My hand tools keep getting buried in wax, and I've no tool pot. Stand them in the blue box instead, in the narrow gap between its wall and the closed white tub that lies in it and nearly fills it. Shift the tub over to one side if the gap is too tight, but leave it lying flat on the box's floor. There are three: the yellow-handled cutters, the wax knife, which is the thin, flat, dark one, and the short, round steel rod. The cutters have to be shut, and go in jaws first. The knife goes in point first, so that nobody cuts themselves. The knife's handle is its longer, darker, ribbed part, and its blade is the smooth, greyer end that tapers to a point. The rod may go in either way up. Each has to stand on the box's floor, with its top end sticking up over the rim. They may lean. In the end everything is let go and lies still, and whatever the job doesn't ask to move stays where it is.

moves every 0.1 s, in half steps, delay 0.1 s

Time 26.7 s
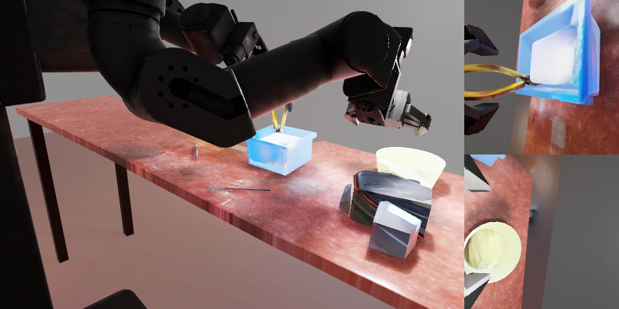C521 R581548422547558567581501442107e480514350 L530549469547574547422510562071e438488496

L477458487
L467440486
L456424496
L446416503
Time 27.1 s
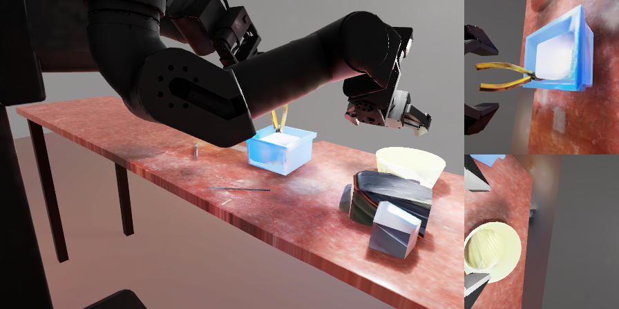C521 R581548422547558567581501442107e480514350 L522538467547575547422510562071e435486500

L445434519
L449454526
L448464532
L446474534
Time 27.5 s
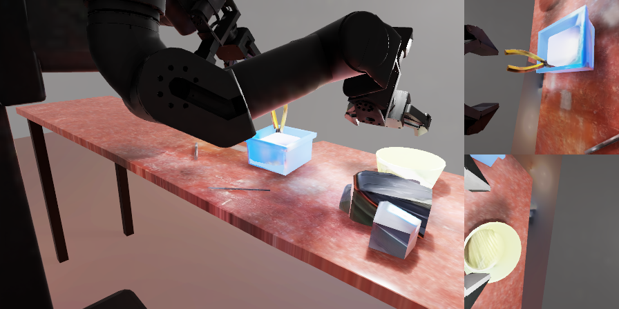C521 R581548422547558567581501442107e480514350 L511527472548574547422511562071e426482508

L442484537
L440488539
L465492524
L465496524
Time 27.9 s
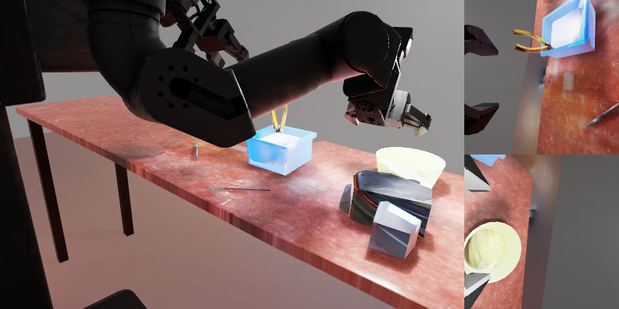C521 R581548422547558567581501442107e480514350 L501524479547574547422511562071e414478514

L450496532
L438498543
L461500526
L459500526
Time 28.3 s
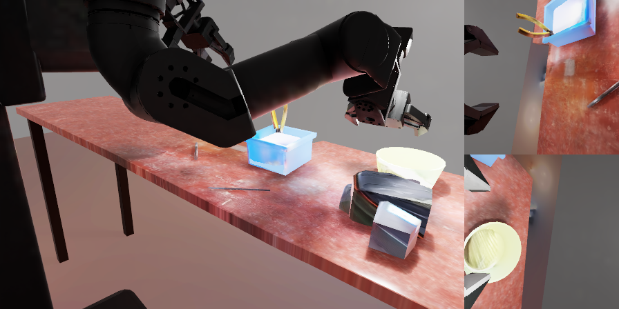C521 R581548422547558567581501442107e480514350 L491524486548574547422511562071e402474518

L448498532
L440500539
L459500526
L467500520
